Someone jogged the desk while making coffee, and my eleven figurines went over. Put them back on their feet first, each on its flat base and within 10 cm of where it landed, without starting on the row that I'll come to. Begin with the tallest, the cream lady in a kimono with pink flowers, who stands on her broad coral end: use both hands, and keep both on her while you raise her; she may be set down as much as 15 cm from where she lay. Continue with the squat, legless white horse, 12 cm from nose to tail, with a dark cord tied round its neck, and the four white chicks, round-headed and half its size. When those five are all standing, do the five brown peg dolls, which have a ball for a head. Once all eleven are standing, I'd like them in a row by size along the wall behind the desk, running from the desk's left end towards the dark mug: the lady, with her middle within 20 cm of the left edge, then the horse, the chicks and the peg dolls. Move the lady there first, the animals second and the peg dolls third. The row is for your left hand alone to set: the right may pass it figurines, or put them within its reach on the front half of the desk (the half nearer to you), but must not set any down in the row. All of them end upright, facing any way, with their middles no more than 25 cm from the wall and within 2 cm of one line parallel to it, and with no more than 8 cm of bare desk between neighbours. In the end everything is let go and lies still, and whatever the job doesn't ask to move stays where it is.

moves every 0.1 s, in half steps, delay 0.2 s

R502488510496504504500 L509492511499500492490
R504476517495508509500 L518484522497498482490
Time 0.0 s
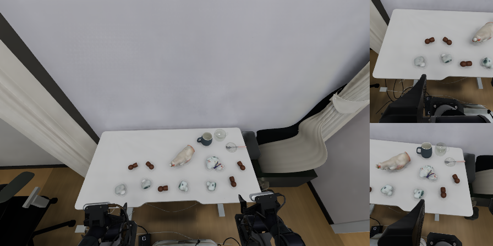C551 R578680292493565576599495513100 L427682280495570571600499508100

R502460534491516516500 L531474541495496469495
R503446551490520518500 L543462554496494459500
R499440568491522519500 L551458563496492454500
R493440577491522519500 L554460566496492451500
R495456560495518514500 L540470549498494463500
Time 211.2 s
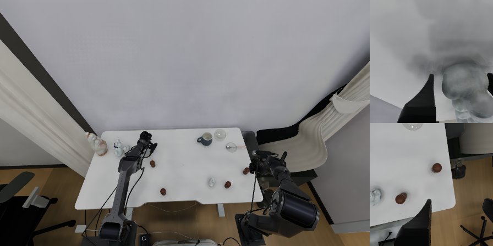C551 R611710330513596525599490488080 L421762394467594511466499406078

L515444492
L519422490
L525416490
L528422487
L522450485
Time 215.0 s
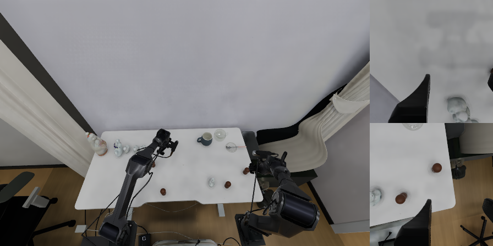C551 R611710330513596525599490488080 L470746384491599512464508407089

L579504471499498486500
L579502468498498485500
L573504469499498486500
L576502466498498485500
L578502463496498486500
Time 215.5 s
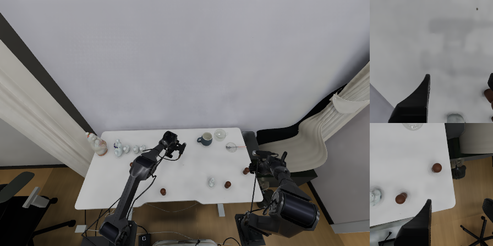C551 R611710330513596525599490488080 L486745377500600510464509407089

L573502466496498486500
L574502461496498486500
L575500457496498486500
L570500460496498486500
L571500456495498488500
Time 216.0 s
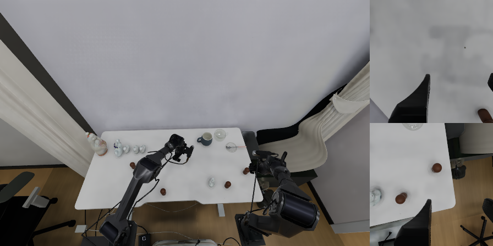C551 R611710330513596525599490488080 L499745370508599507465509407089

L572502454495498488500
L567502458495498488500
L568502453495498488500
L569500449493496486500
L564500452492496488500
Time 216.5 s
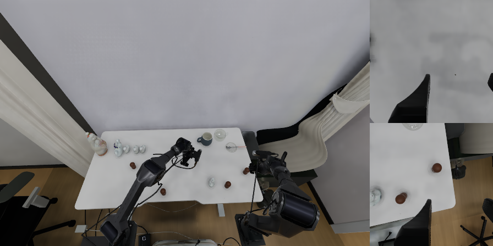C551 R611710330513596525599490488080 L513744361515599503464508407089

L565500448492496488500
L565500445492498488500
L561500450494498489500
L562500445494498489500
L562500442491496489500
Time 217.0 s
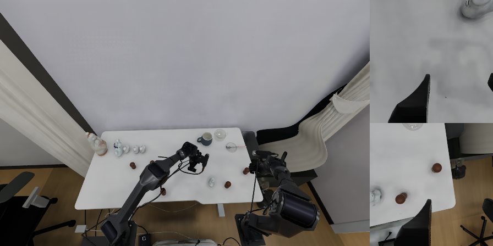C551 R611710330513596525599490488080 L526743350522597498465506407089

L557502444491496489500
L555504444491496489500
L548506449492496491500
L543508455494496492500
L536506462494496495500
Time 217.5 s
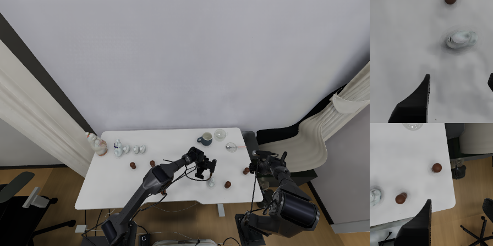C551 R611710330513596525599490488080 L538743338528595492465502406089

L525506474496496496500
L519514485497494497500
L514522491498496496500
L512526495
L511530494
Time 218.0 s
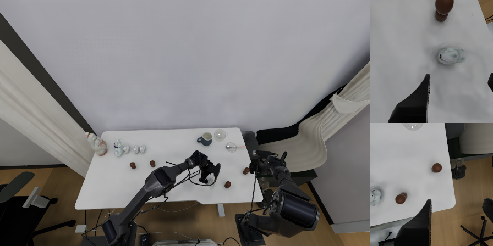C551 R611710330513596525599490488080 L542742333530595490465501406089

L508534491
L508534491
L508532491497498500500
L507528493
L505520497
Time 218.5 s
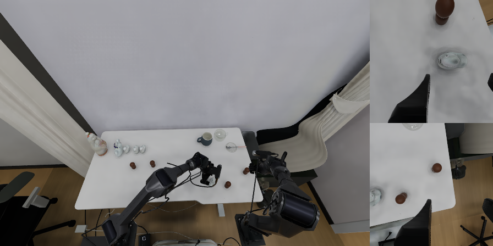C551 R611710330513596525599490488080 L544746331531594489466500406089

L503514500
L504512501
L503512503
L503512503
L501510501
L501508501
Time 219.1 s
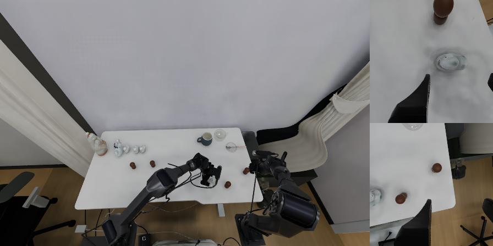C551 R611710330513596525599490488080 L544747331531594489466500406089

L501504501
hold
hold
hold
hold
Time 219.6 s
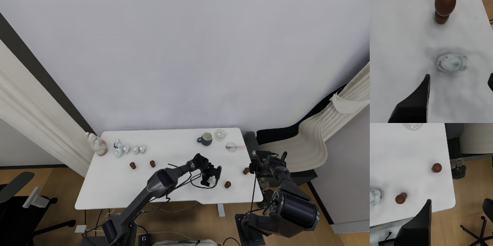C551 R611710330513596525599490488080 L544748331532594489466500406089

hold
L507518498
L515538495500498500500
L522556493
L524564491
L519556493
L518548495
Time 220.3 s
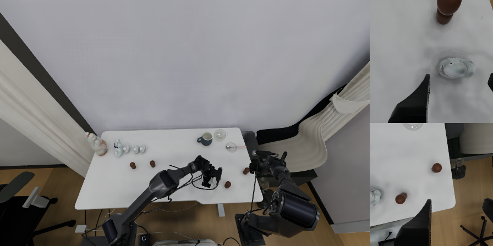C551 R611710330513596525599490488080 L547756330532594489467500405089

L513532498
L511522499
L504512501501500499460
L503504503501500499460
L500502503501500499460
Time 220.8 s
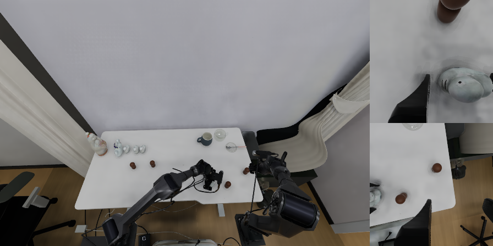C551 R611710330513596525599490488080 L550763329532594489468500405076

L500502500500500500460
L500502500500500500460
L497502500500500500460
L492478503
L486458507499500501490
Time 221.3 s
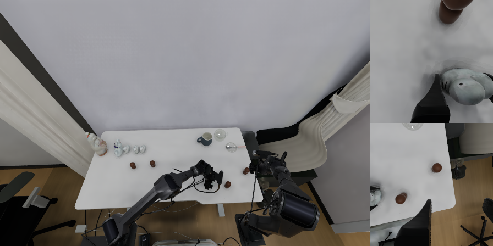C551 R611710331513596525599490488080 L550763329532594489468500405063

L475456513497498503490
L470458519497496503490
L466468521499496504490
L466480518498496506490
L471484515498498506490
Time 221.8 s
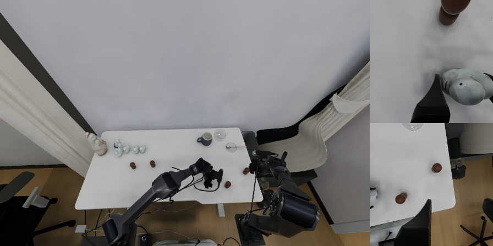C551 R611710331513596525599490488080 L547758331532594490470500405063

L472484513
L474484512499498504490
L474484512
L477484511497498503490
L482486511
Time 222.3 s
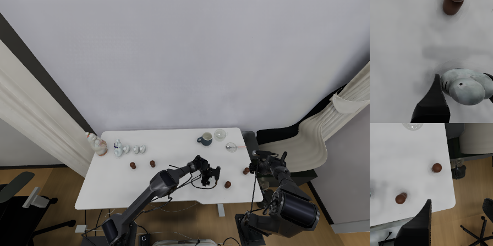C551 R611710330513596525599490488080 L544756333531595489472498404063

L486488509
L490488505
L492488503
L493488502
L493490502
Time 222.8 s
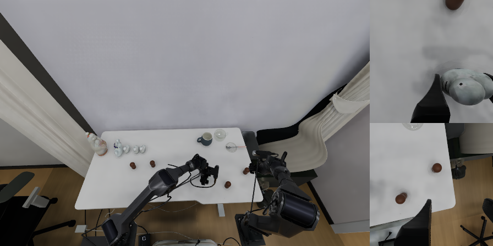C551 R611710330513596525599490488080 L542756334531595489473497404063

L494494500
L496498502
hold
hold
hold
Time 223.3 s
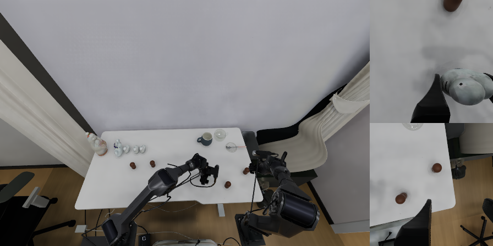C551 R611710330513596525599490488080 L542754334530595488473497404063

hold
L474498514500496503490
L448494529496492504490
L438492536496490504490
L432492544496488504490
L429494541495488506490
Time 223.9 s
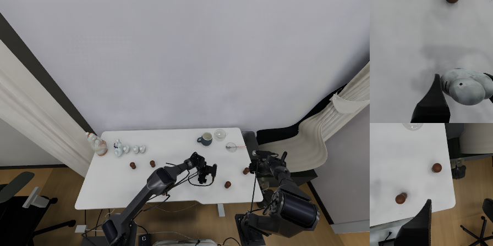C551 R611710331513596525599490488080 L535754337528595488476495403063

L434496535493490505490
L433498534495488503490
L430498537495488503490
L435498534495488503490
L436498537496488502490
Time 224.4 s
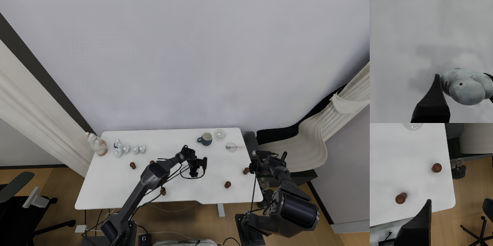C551 R611710331513596525599490487080 L520753346526596487485491402063

L430498537496486502490
L435500534496488502490
L433500534496486499490
L431500535496486499490
L438500531496486499490
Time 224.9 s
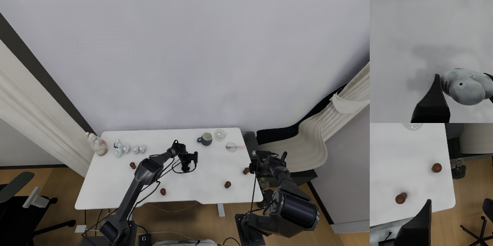C551 R611710331513596525599490487080 L507753354526596488494489401063

L435500534497486500490
L433500534499486499490
L438502531497486497490
L438502534499486499490
L434502538500484497490
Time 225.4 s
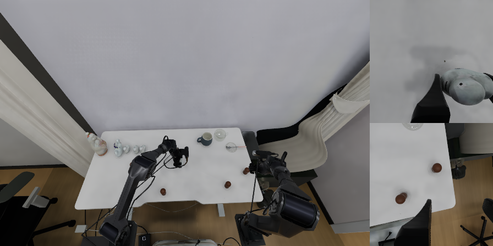C551 R611710331513596525599490487080 L493753362527596489503488401063

L440502535500486497490
L436502537500486497490
L434502538501486496490
L441502536501488496490
L439504539503486497490
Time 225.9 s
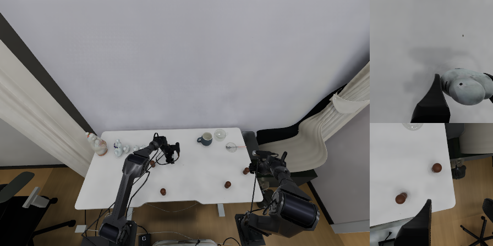C551 R611710331513596525599490487080 L479753369529596493513489401063

L436508539503486497490
L441510536503488497490
L438512536503488497490
L434512538504488496490
L441510536504488496490
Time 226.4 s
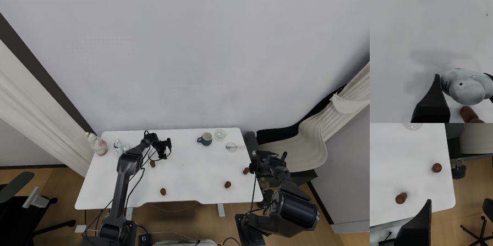C551 R611710331513596525599490487080 L465753378530595499522492403063

L437512538505488497490
L436512539505488497490
L447512533505490497490
L445516535505490497490
L440518538505490497490
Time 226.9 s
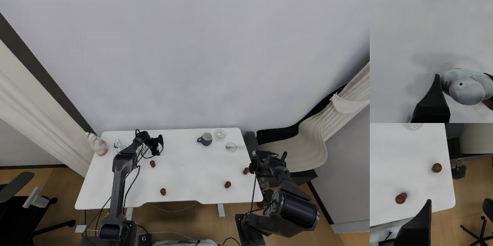C551 R611710331513596525599490487080 L451754386531595506529496404063

L443522538507490498490
L447524533507492498490
L462530525505494497490
L476534521
L488532513
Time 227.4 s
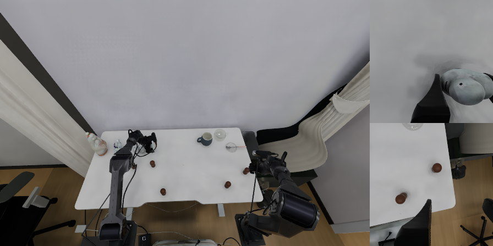C551 R611710331513596525599490487080 L439758393530595512535501406063

L496528507
L500518503
L504510501
L507506501500500497517
L507504501500500497517
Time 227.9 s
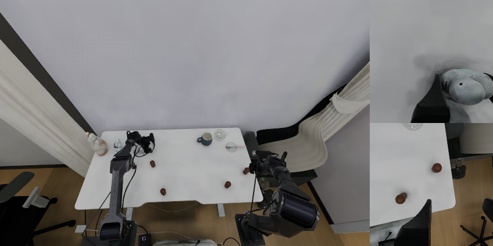C551 R611710331513596525599490487080 L436762394531594513535501406063

L507504501500498497515
L506506500
L506506500
L504506498
L501504499
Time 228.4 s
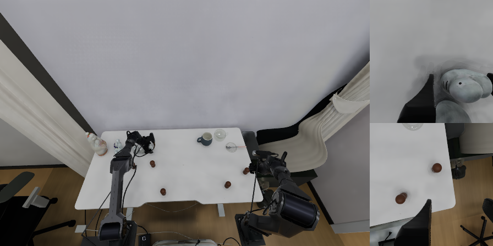C551 R611710331513596525599490487080 L437762395532594513535501407079

L497486497
L491470495
L485444492
L480420493
L477416493
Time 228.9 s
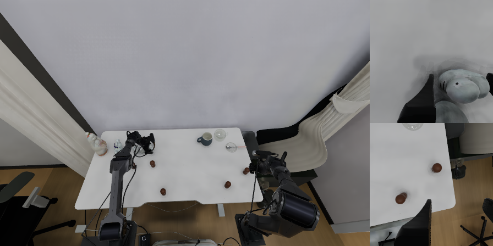C551 R611710331513596525599490487080 L436758394532594513536500407079

L478422491
L487450491
L492476491
L495492490
L497496492
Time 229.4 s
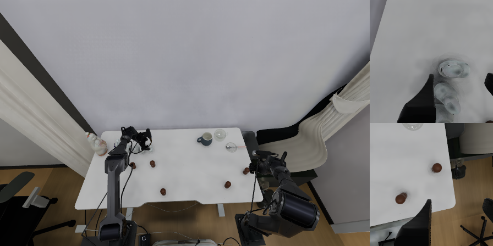C551 R611710331513596525599490487080 L434747394532594514537502407079

L495494493
L496492496
L496494499
L496498499
hold
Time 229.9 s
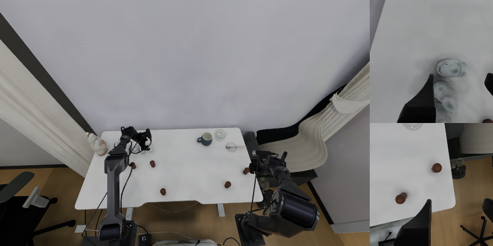C551 R611710331513596525599490487080 L434747393532594513536501407079

hold
hold
hold
hold
R502512507497504503482 L507490493500496500483
R502522513493508505482 L516482485500490500483
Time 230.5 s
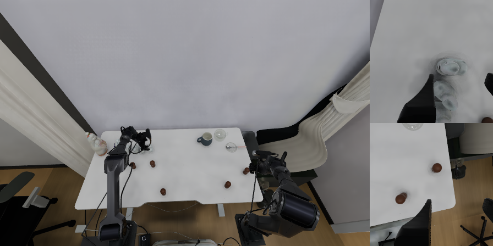C551 R611710331513596524599490488076 L433747393532594513536500407075

R503540524489512509490 L524472467501482499491
R503552532487516512500 L530466460503474497500
R504562538482520514500 L535466448504470496500
R503566542482522514500 L537466440504466496500
R499548531488516511500 L527476457504474498500
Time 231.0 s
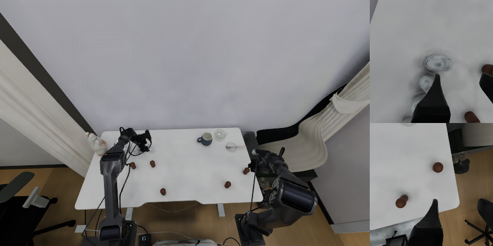C551 R613720336508599515597495478062 L436740382531594514547498412062

R497546527489514509500 L521484452504474498500
R497548527489516509500 L519488442504474498500
R497546527489516509500 L518492441501476499500
R497546524491516508500 L516496442503476500500
R496542523491514508500 L512500447503478500500
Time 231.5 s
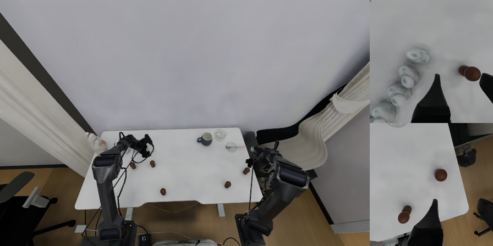C551 R614729342504600508595498469062 L440736370528594519559499419062

R494538519492512506500 L510504450503480500500
R494530516493512505500 L507504458503482500500
R494520510495508503500 L507504474503486500500
R493516507495506503500 L506512487501490501500
R495516506495506503500 L505518494501492501500
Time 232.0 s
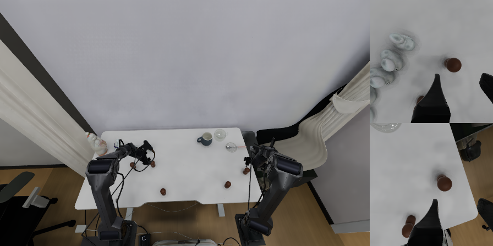C551 R614737346502600503592500460062 L441736359526594522567499426062

R495514506495506503500 L505522497501494501500
R493514505495504503500 L505524497501494501500
R493512505496504502500 L505526497
R493512505 L505528494
R493512505496504502500 L505530491499496501500
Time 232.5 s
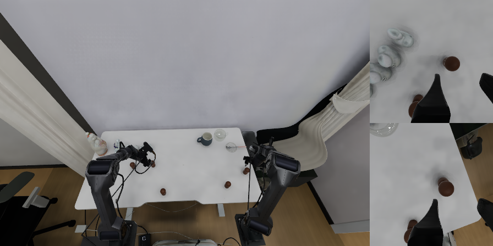C551 R614740348501600501591500458062 L441738358524594524569500428062

R495508503 L505526494
R494504500 L504520496
R493502499 L504516498
R493500496 L503514497
R493500496 L503514497
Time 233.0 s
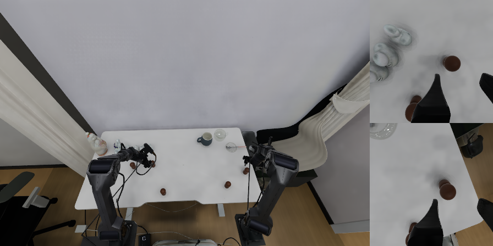C551 R615741349501600501590500456062 L441740358524594524570500429062

R493500496 L503514497
R494500498 L503510497
L504506498
hold
hold
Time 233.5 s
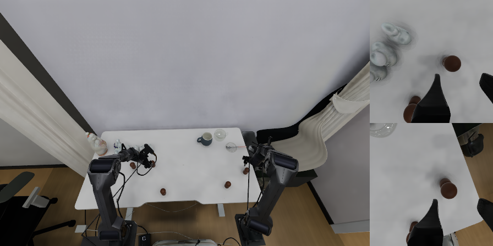C551 R614741348500600500590500456062 L442742357523594524570501429062

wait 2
R499522501 L504520504
R499542501 L510540509
R499560501 L515556516
R502566504 L517558523
R503560505 L514548526
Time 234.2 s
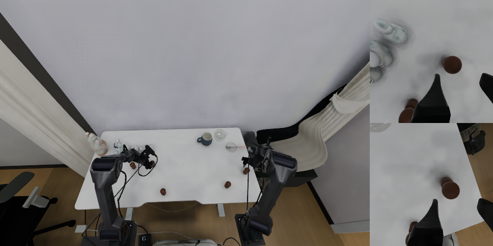C551 R613748347499600498590500456062 L444749357523595522571499429062

R502552504 L512538526
R502538504 L509526524
R502528507 L507518522
R502516507506500500460 L505506518504502498460
R502508507506500500460 L504500514504502498460
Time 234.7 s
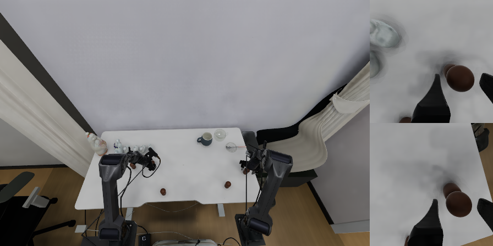C551 R613757347499600497590499456055 L446757359523595522571499429055

R502502507504500498460 L502496513503502500460
R502502504503498500466 L501494511503500500467
R502502504503498500467 L501494511503500500467
R503502503503500500467 L499494510503500500467
R499478504 L499476507
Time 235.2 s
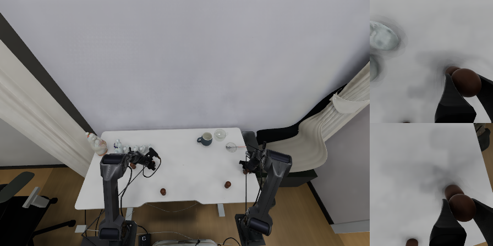C551 R613757347499600498590500456034 L446758360524594523571499429034

R495456503 L499460504
R482452500 L501454511501504499490
R473458497497500500490 L504458514500506497490
R468472491493502502490 L505466512498506496490
R471480488493502502490 L504470511498504496490
